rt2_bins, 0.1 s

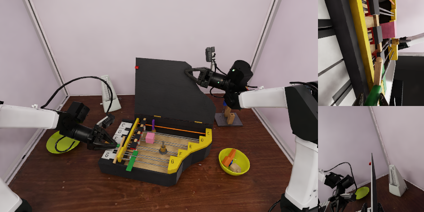R 443 -128 322, 29 94 19, 92 -22 -34, 12. L 251 163 116, -15 -91 -38, -27 -33 90, 20. Camera -163 -8 630, 78 -1 -62, -2 -100 -1

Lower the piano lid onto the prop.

0 128 128 128 128 128 128 225 127 128 131 124 114 128 215
